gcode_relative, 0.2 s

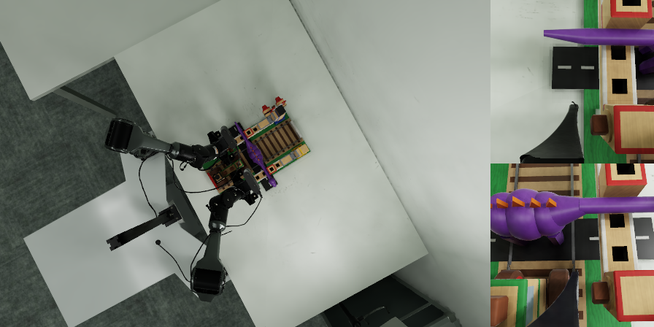R 310 -36 86, 57 4 -82, 7 -100 0, 76. L 299 136 86, 50 4 -87, 6 -100 -1, 75. Camera 294 -5 1331, 2 4 -100, 88 -47 0

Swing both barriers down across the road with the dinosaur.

T1 G91 G1 X-0.3 Y0.0 Z0.1 A0.0 B0.0 C0.3 S78.3
T2 G91 G1 X0.0 Y0.0 Z0.0 A0.0 B0.0 C0.0 S77.5
